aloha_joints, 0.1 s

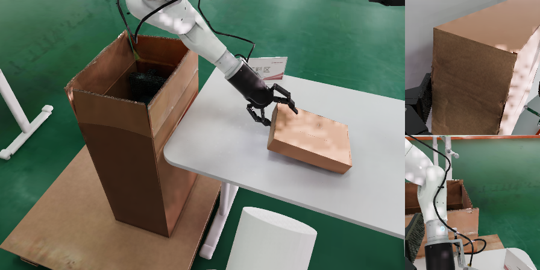R joints 60 -37 -14 73 -43 -85 1, 388 -47 493, 21 97 -11, 98 -20 5, 97. L joints -78 55 97 -41 27 59 -72, 362 37 71, 3 -77 -64, 21 -62 76, 85. Camera -421 16 756, 65 26 -71, 37 -93 0
[-1.364, 0.966, 1.690, -0.711, 0.471, 1.038, -1.251, 0.88, 1.054, -0.643, -0.243, 1.267, -0.751, -1.487, 0.024, 1.00]

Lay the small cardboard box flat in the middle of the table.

[-1.308, 0.991, 1.663, -0.643, 0.447, 1.043, -1.200, 0.95, 1.054, -0.643, -0.243, 1.267, -0.751, -1.487, 0.024, 1.00]
